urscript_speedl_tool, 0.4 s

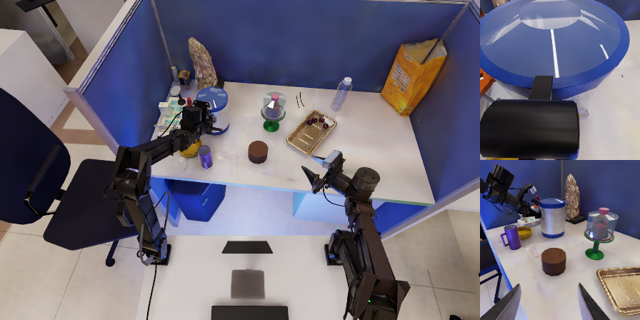R 225 724 430, -69 13 71, 72 -1 70, 55. L -147 793 672, 19 56 80, 97 1 -24, 10. Camera 916, -1 85 52, 100 1 0

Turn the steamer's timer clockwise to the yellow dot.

speedl(in_tool([0.000, 0.000, 0.000, 0.00, 0.00, 0.00]), a=5) # right
rq_move(94) # right
speedl(in_tool([0.000, 0.000, 0.001, 0.57, 0.00, 0.80]), a=5) # left
rq_move(255) # left
